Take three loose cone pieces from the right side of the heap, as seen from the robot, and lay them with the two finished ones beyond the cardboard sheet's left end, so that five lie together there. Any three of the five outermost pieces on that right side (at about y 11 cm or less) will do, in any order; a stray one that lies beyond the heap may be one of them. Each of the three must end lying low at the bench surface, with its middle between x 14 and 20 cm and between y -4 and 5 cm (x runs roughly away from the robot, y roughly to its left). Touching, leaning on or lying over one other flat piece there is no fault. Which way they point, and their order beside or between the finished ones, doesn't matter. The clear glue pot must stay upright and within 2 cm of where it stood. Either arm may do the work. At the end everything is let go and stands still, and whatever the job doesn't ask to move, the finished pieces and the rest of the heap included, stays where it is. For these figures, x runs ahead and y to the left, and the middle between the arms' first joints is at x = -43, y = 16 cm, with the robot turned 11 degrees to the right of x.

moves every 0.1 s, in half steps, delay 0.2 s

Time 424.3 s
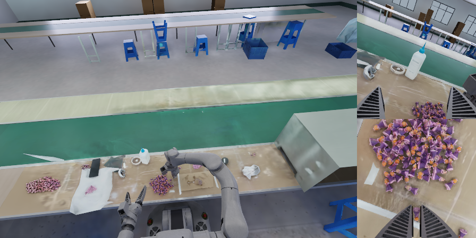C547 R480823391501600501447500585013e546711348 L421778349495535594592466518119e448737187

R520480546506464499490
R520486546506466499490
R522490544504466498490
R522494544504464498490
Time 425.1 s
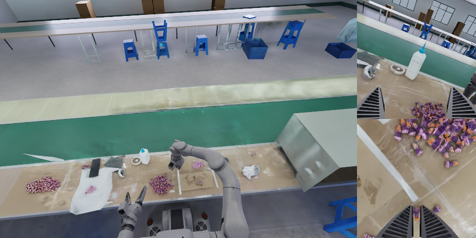C547 R488820409500599510412495547013e549709348 L421778349495535594592466518119e448737187

R510514521500478500490
R505512514502482500490
R505516512502486498490
R505514508500488498490
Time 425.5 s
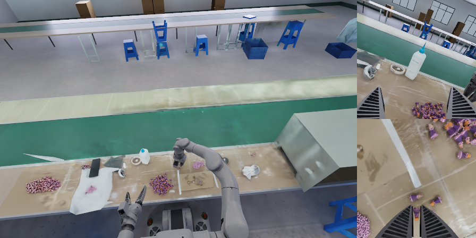C547 R492822415499599512405495531013e548711348 L421778349495535594592466518119e448737187

R502510504500492500490
R502510502
R502512502500496500490
R502512502
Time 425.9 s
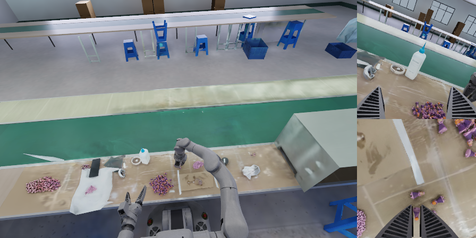C547 R493825416499599513404496526013e546713348 L421778349495535594592466518119e448737187

R502512500
R502512500500496500490
R500510500
R500504500
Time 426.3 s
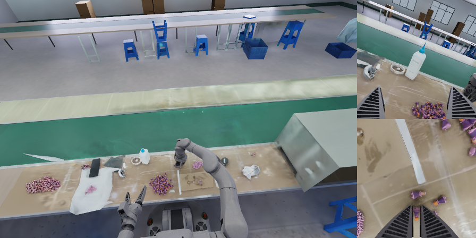C547 R493827417499599513403496524013e545715347 L421778349495535594592466518119e448737187

hold
hold
hold
R500500498500500500514
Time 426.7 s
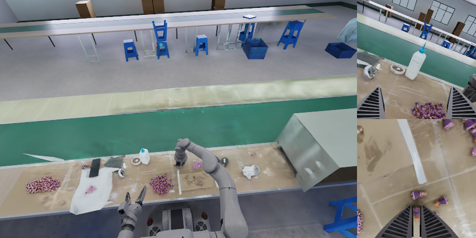C547 R493827417499599513403496523013e545715347 L421778349495535594592466518119e448737187

R500498498500500500511
R496484496500498498509
R493472493500496498500
R478468472498490500500
R466468453494484499500
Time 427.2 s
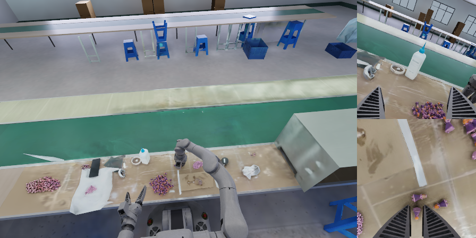C547 R492826415499599512402497521022e545713348 L421778349495535594592466518119e448737187

R464470449494482499500
R459478444494480499500
R457486440494480499500
R457490440494480499500
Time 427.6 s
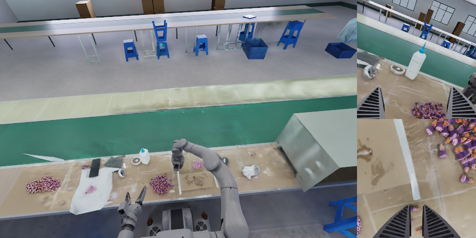C547 R486822405499600508400498510022e546709348 L421778349495535594592466518119e448737187

R461494442494480497500
R466498451494482497500
R469500459496484500500e488508499
R477502466498488500500e492508499
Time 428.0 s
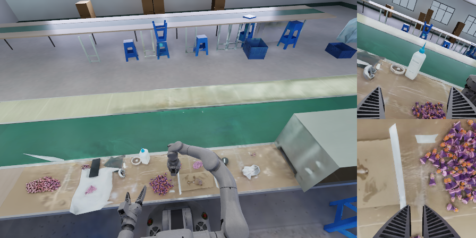C547 R479821394499600503400500496022e544707349 L421778349495535594592466518119e448737187

R485506467496490500500
R491502483
R489504485498496500500
R489506485498496500500
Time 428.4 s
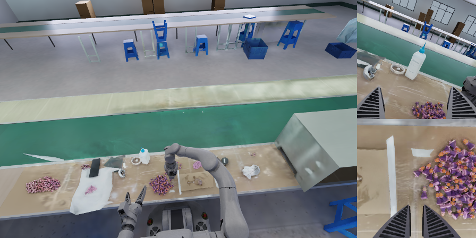C547 R475822389499600502401500489022e542708348 L421778349495535594592466518119e448737187

R489506483
R491504487498496500500
R491504487
R491504487498496500500
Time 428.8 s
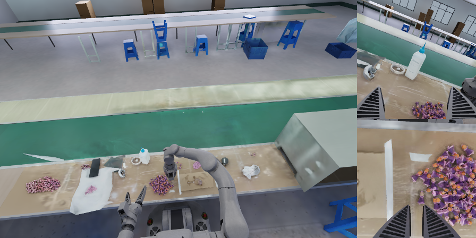C547 R474823387500600501401500487022e541709348 L421778349495535594592466518119e448737187

R491506487
R493504489500496500500
R497502494
R496500496
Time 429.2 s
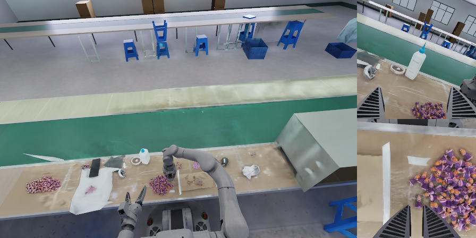C547 R473824385500600500401500485022e540709348 L421778349495535594592466518119e448737187

hold
hold
R498504500500498500500
R500510502500496500500
R500514498
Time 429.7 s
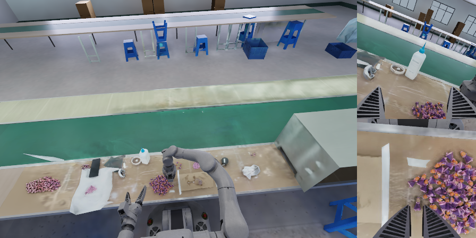C547 R473824385500600501401500484022e540710348 L421778349495535594592466518119e448737187

R500514496
R502514496
R502512496
R502510496
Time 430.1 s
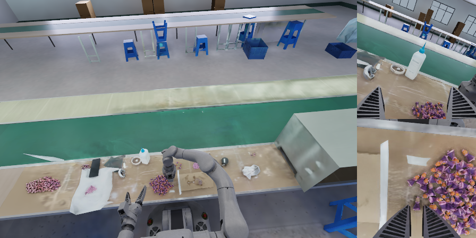C547 R472826385500600501401500483022e539711348 L421778349495535594592466518119e448737187

R502510496
R502510496
R502508498
R502506498
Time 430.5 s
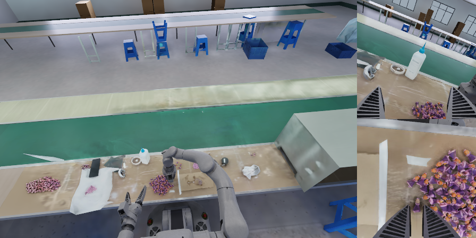C547 R472827385500600501401500483022e539712348 L421778349495535594592466518119e448737187

R502504498
R502504498
R502502496
R502502496
